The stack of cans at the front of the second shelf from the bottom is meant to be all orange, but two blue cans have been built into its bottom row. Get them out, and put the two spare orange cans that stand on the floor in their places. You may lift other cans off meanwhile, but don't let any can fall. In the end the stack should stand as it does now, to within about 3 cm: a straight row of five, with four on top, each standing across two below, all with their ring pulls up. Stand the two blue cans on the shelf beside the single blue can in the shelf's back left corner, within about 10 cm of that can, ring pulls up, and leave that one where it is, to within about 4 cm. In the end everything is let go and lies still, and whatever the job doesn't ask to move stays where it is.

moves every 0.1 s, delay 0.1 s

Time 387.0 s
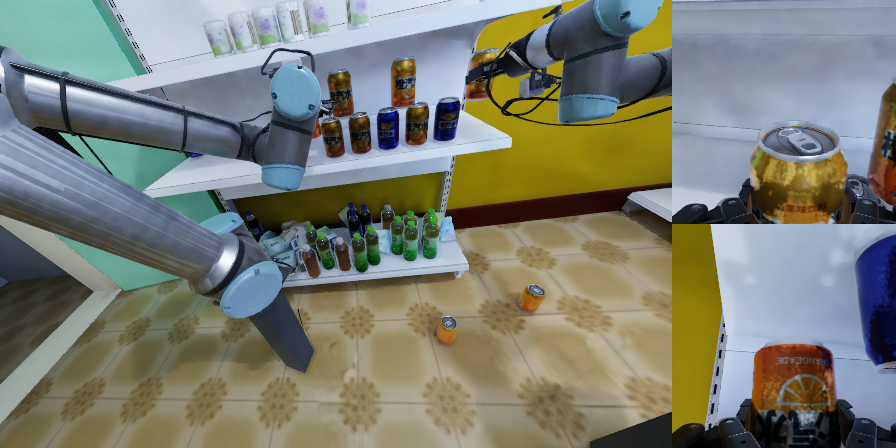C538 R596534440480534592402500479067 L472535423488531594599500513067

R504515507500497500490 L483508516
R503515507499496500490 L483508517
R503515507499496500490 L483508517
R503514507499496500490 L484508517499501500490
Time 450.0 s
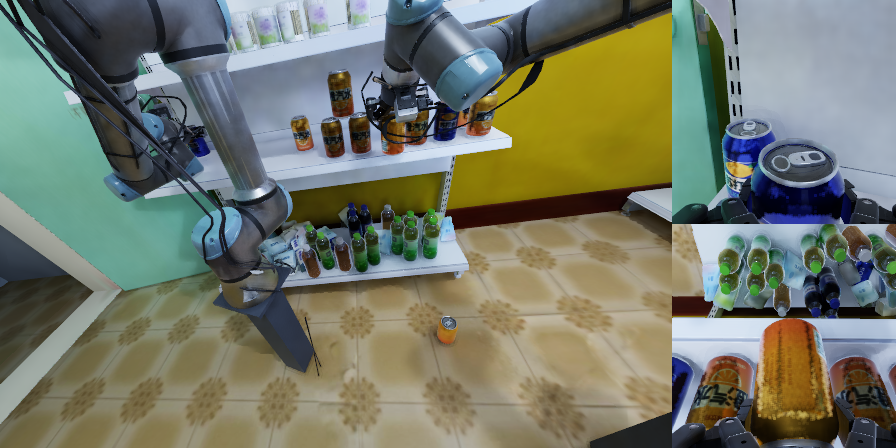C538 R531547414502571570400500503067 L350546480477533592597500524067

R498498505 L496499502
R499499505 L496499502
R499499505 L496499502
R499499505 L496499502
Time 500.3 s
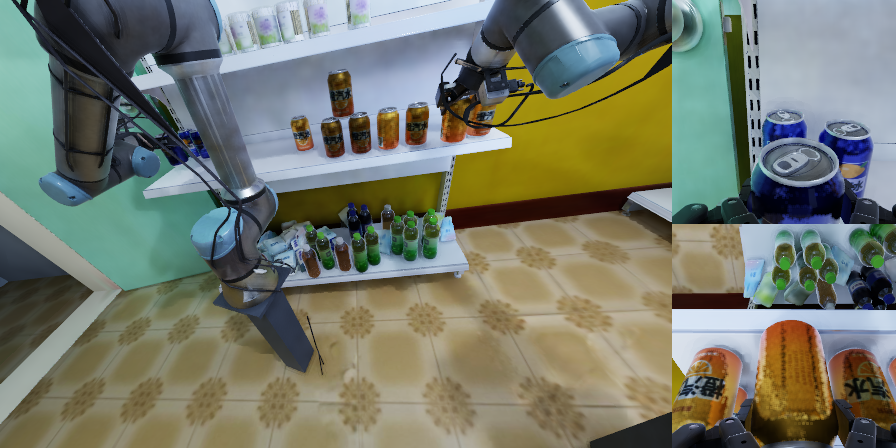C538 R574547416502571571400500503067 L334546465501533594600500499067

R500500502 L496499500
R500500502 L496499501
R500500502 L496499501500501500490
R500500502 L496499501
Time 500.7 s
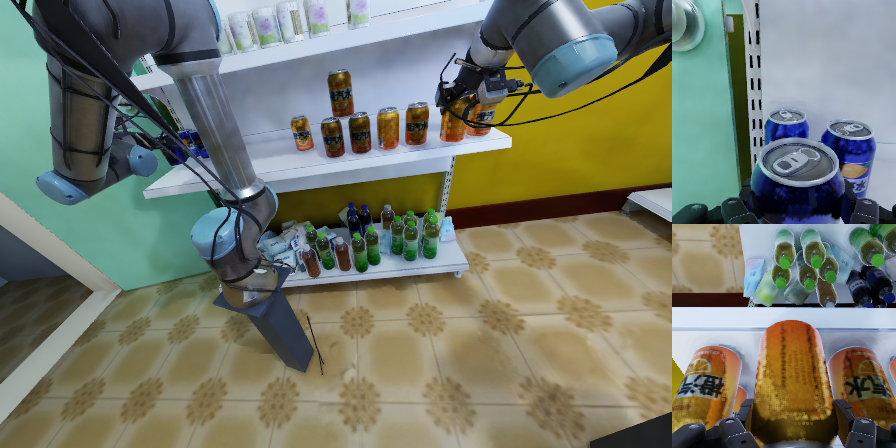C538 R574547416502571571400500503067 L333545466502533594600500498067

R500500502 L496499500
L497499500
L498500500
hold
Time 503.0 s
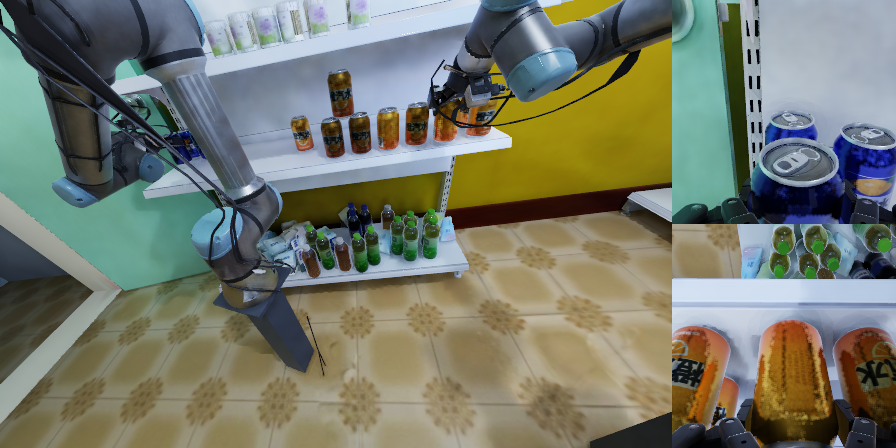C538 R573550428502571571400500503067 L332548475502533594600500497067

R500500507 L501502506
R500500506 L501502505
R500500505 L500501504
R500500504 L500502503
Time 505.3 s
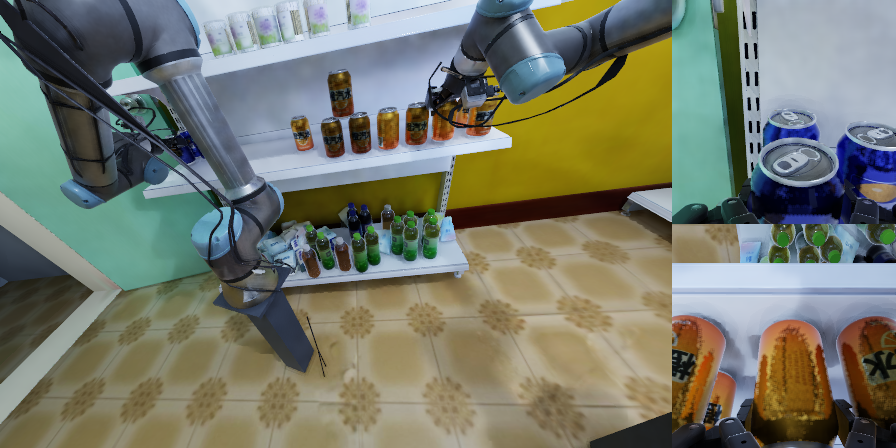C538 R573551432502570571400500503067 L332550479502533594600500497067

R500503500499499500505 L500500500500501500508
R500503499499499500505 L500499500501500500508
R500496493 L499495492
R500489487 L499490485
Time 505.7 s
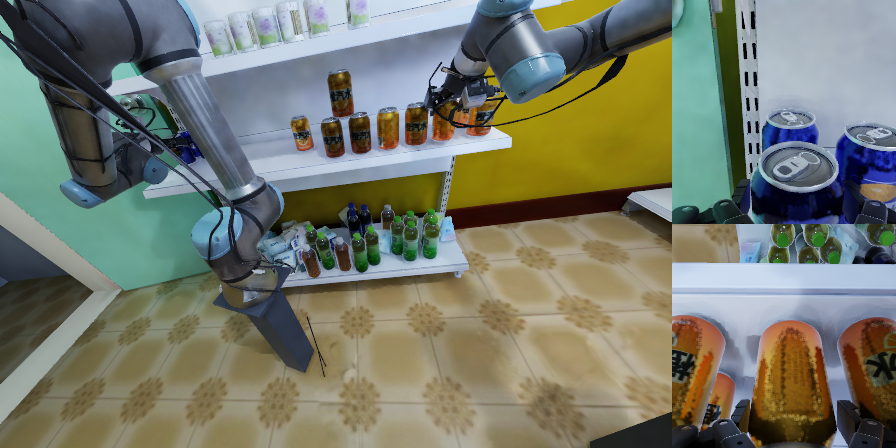C538 R573551432502571571400500503072 L332550479503533594600500497074

R500479477 L499483473
R499469469 L500478464
R499470469 L501478464
R499472471 L503481468
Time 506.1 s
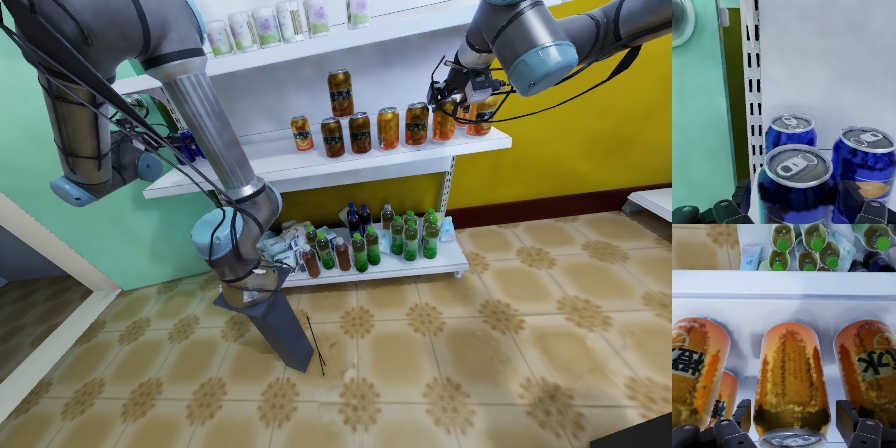C538 R573547428501571570400500502072 L332546473503532595600500497074

R499476475 L506485474
R499479478 L510489480500498500500
R501482479502501500500 L514493485
R503483480 L518496489500497500500
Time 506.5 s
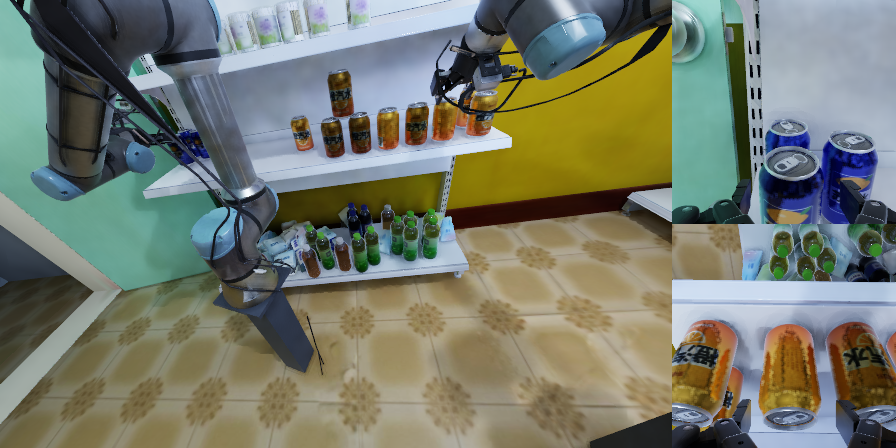C538 R573541422501571571400500502072 L333542467502532595600500497074

R507487482506501500500 L520499492500496500500
R510491484508500499500 L522501495500496500500
R514496488511500499500 L522502496499496500500
R518501491513500499500 L523503498500496500500
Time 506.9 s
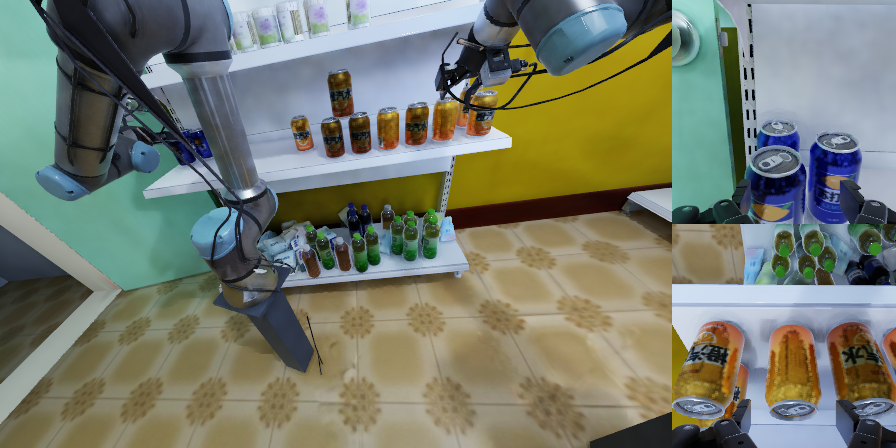C538 R574538418502568573400500503072 L337541465500532595600500500074

R520504493515500500500 L524503498500496499500
R522506495515500500500 L524503499500496499500
R523507496516500500500 L524503499500496499500
R523507496516500500500 L524503499500495500500
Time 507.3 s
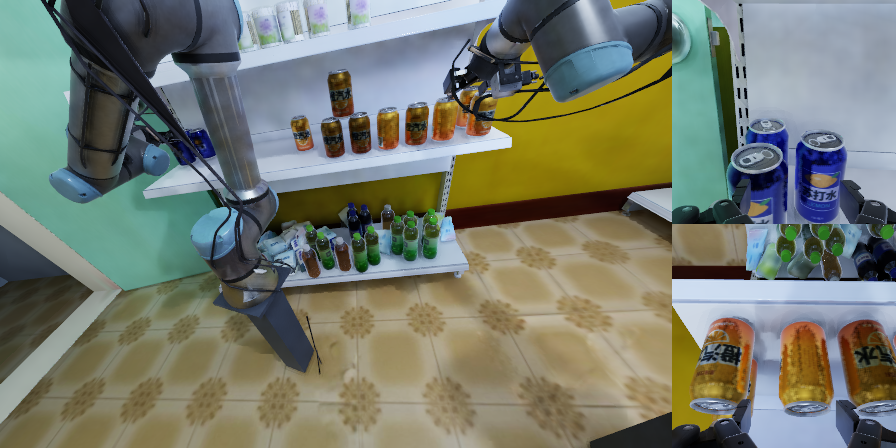C538 R578539416502559580400500502072 L343541464497532595600500503074

R523508496516500499500 L524503499500495500500
R523508496515500499500 L523503498500495500500
R522511497513500499500 L523503498500496500500
R522512498512501500500 L523503498500496500500
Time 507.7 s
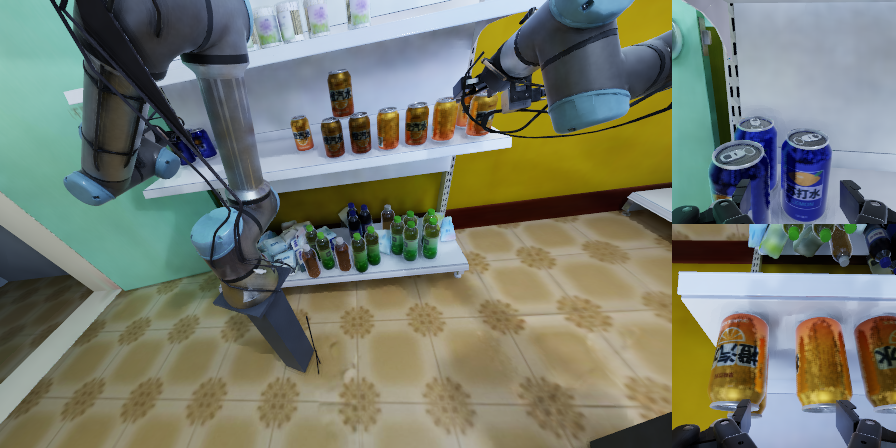C538 R584540415502548588400500502072 L348542464493532594600500507074

R521513499510500500500 L524504499500496500500
R520514500509500500500 L523504499500496500500
R515511500507500500500 L518503499500497500500
R513511501505500500513 L517503499500497499500
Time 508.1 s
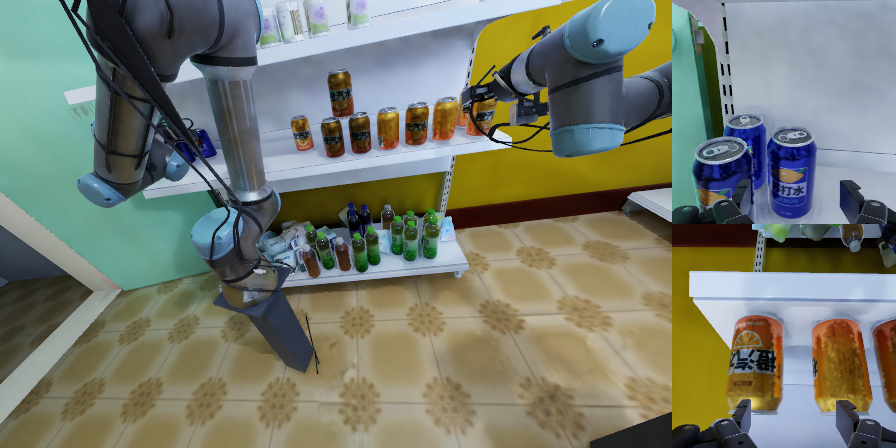C538 R589543415502540591400500502072 L354542463490532594599501510074

R512511501504500500513 L516502499500497499500
R511511502503500500513 L515502499
R511511502503500500513 L515502499500497500500
R510511502 L514502499
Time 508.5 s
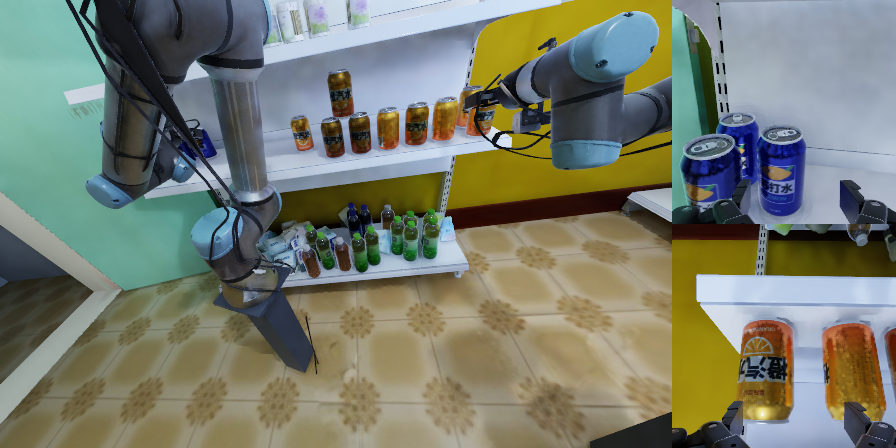C538 R592546416502537593400500502084 L357543463488532594599500512074

R509511502 L513503499
R508510502 L512503499500498500500
R507509502 L511502499
R507509502 L511502499500498499500
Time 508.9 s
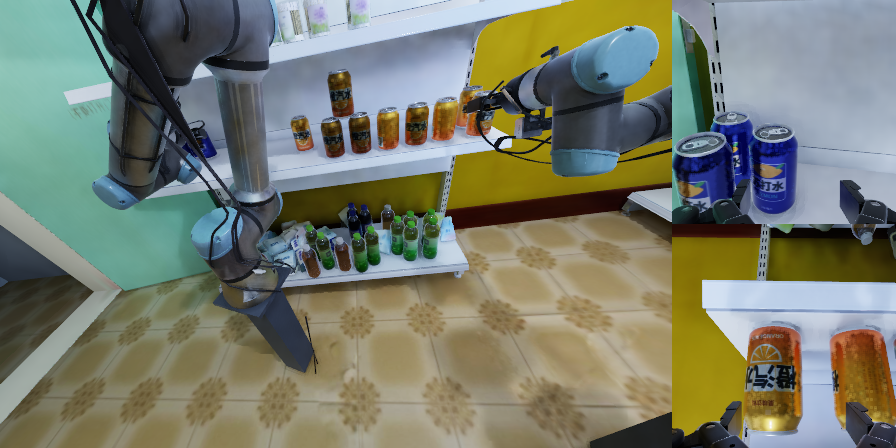C538 R594548416502535594400500502085 L360543463487532594599501514074

R506508502 L510502499
R506507501 L509502499500498500500
R505507501 L508502499
R505506501 L507502500
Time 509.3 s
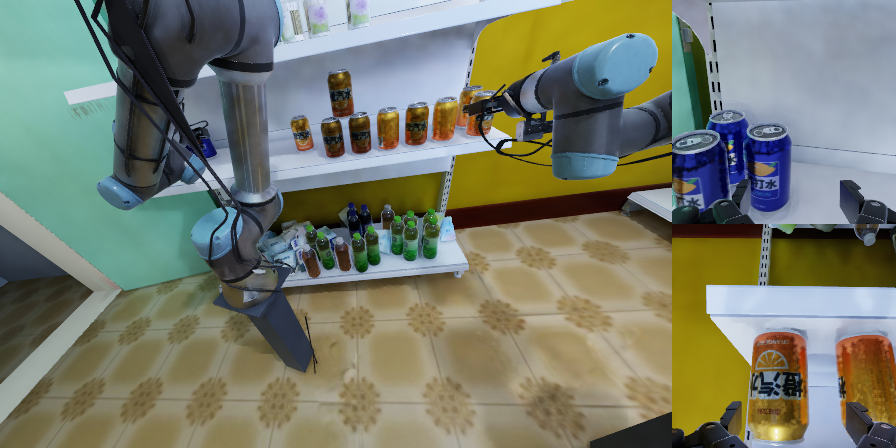C538 R595550417502535594400500502085 L363543463485532594599500515074

R504505501 L507502500500498500500
R504505501 L506502500
R503504501 L505501500
R503504500 L505501499
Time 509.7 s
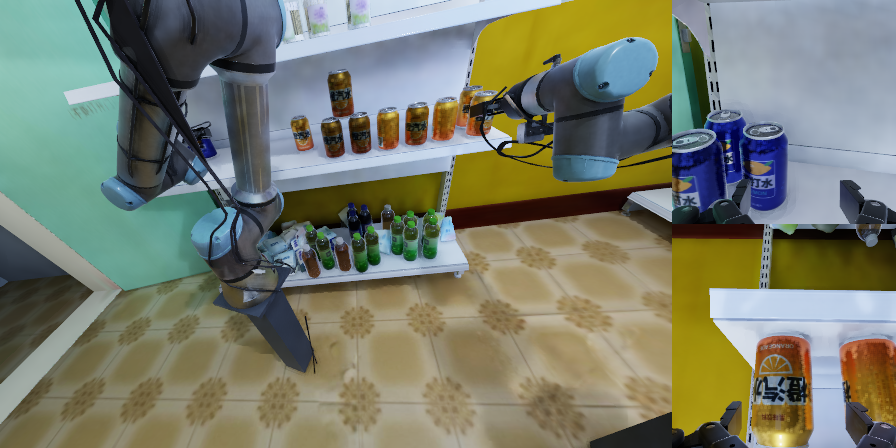C538 R596551417502535594400500502085 L364543463484531594599501516074

R503504500501500500500 L505501499
R503504500 L505501499
R503504500 L505502499
R503504501 L504502500500499499500
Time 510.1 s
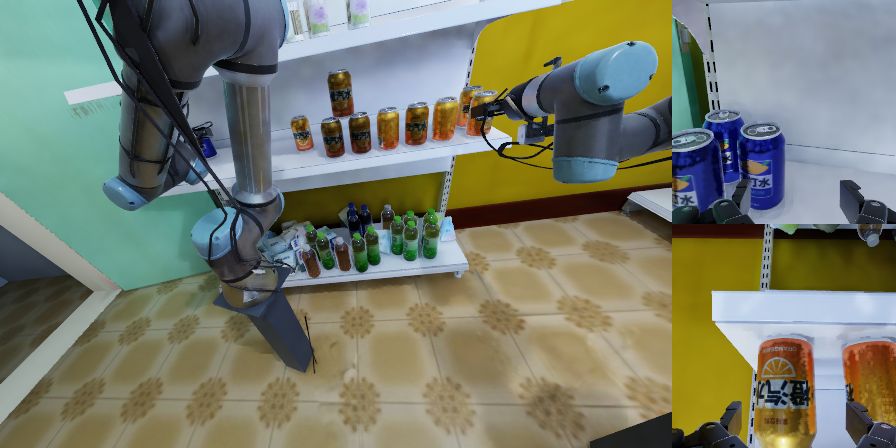C538 R597552417502535594400500502085 L365543463484531594599501517074

R503504501 L504502500
R503504501 L504502500
R503504501 L504502500
R502504500 L505502499500499500500
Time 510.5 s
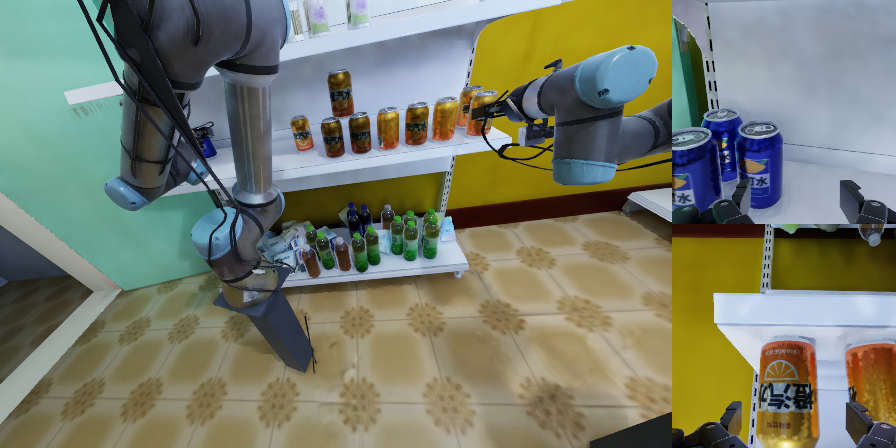C538 R598553417502534594400500502085 L366543463483531593598500517074

R502503500 L504501499
R501502500 L503501499
L502501500
hold
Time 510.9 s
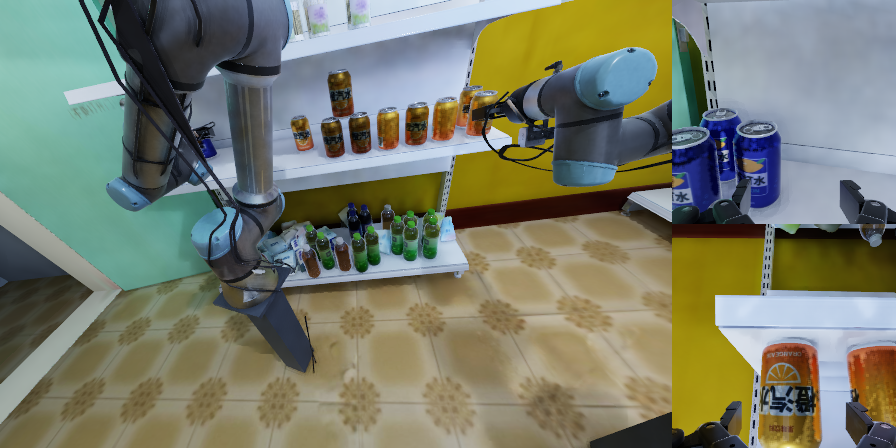C538 R598553418502534594400500502085 L367544462483531593598500518074

hold
hold
hold
hold
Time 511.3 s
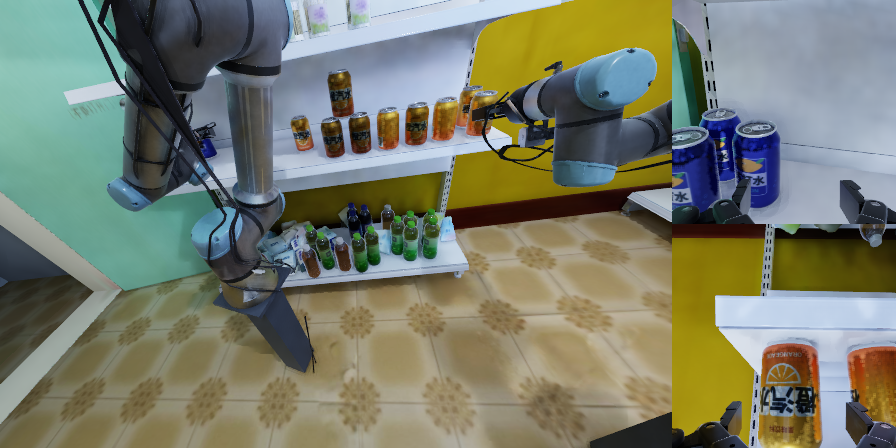C538 R598553418502534594400500502085 L367544463483531593598500518074

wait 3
R500502506
R500503511
R500504516
R500504518
R500505519
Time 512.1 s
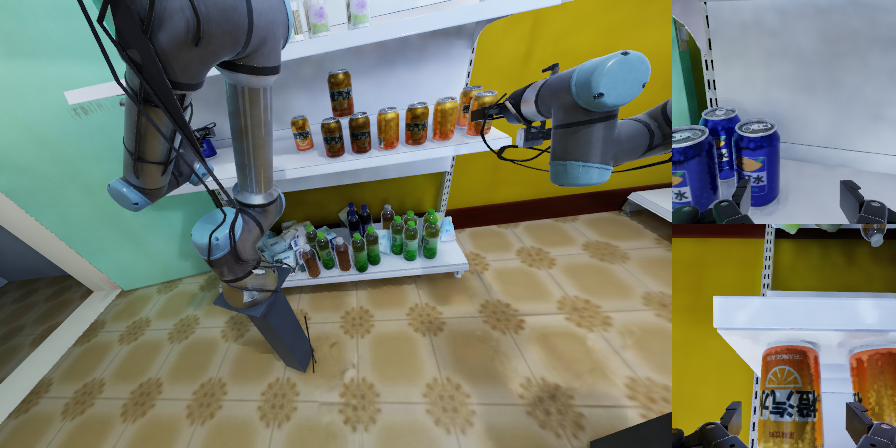C538 R598554419502535594400500502085 L367544463483531593598500518074

R500504518
R500504517
R500503515
R500503514
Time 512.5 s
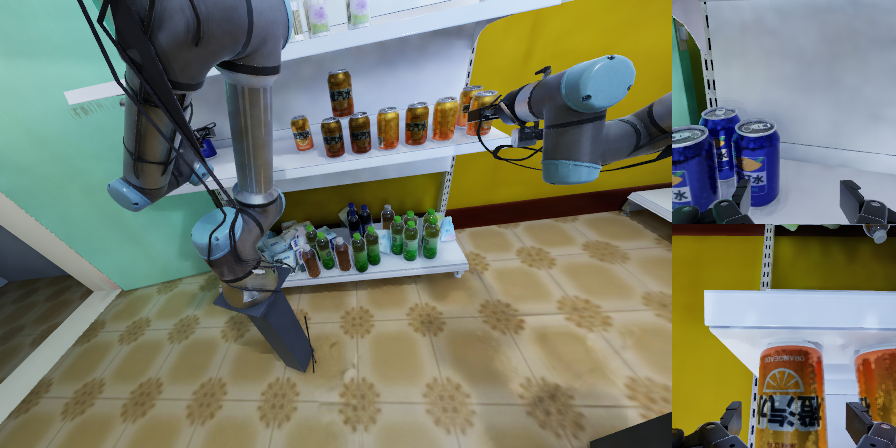C538 R598556424502535594400500502085 L367544463483531593598500518074

R500503512
R500502511
R500502510
R500501509
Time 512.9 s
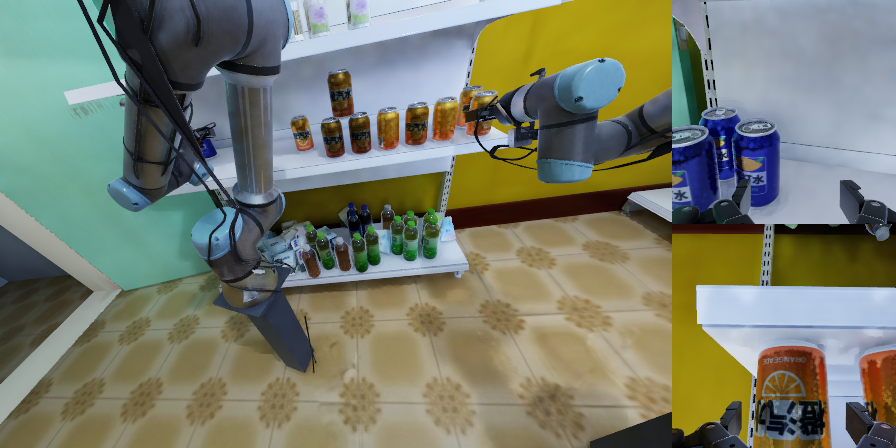C538 R599557427502535594400500502085 L367544463483531593598500518074

R500501508
R500501508
R500501507
R500501507
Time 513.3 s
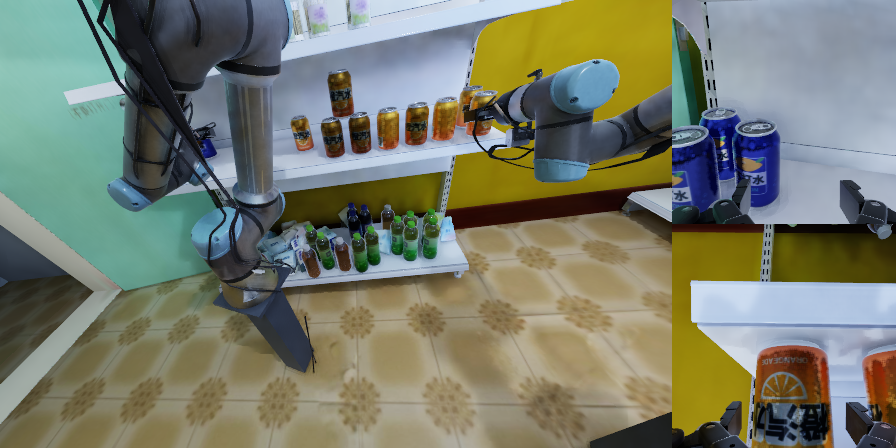C538 R599557428502535594400500502085 L367544463483531593598500518074

R500501506
R500500505
R500500504
R500500504
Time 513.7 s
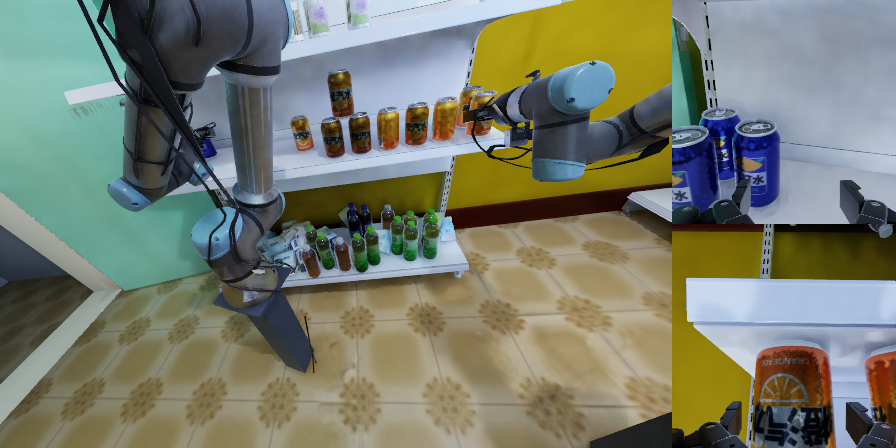C538 R599557430502535594400500502085 L367544463483531593598500518074

R500500504
R500500505
R500500505
R500500505
